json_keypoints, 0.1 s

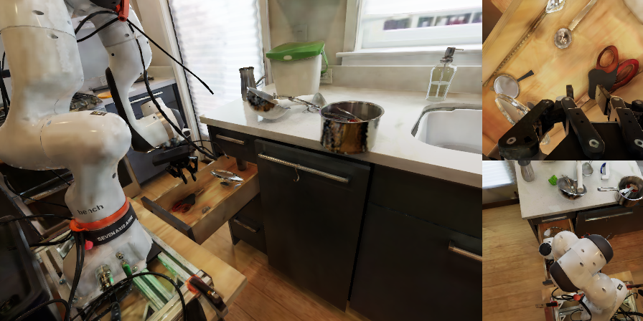R 345 170 -166, 11 -13 -98, -68 71 -17, 32. Camera -87 -569 366, 62 61 -50, 64 -76 -13
{"arm": {"points": [332.0, 185.7, -47.7, 363.1, 151.4, -161.4, 327.7, 188.3, -170.4]}}

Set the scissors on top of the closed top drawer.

{"arm": {"points": [316.9, 176.4, -77.8, 336.6, 145.9, -195.1, 306.9, 187.9, -199.6]}}
